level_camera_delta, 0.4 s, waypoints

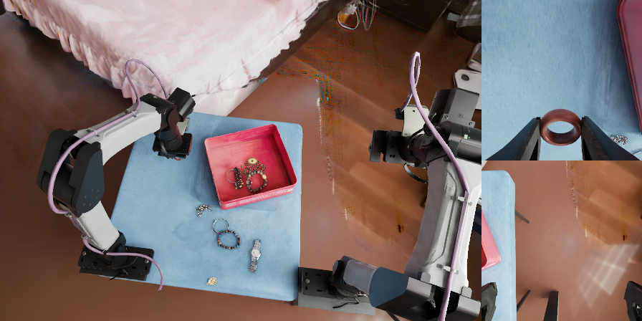R 371 597 342, 7 88 47, 99 -1 -13, 90. L -173 802 433, 2 100 4, 99 -2 -11, 28. Camera 908, 2 89 46, 100 -2 0

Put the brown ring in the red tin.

R500500500 L618484515495575504472
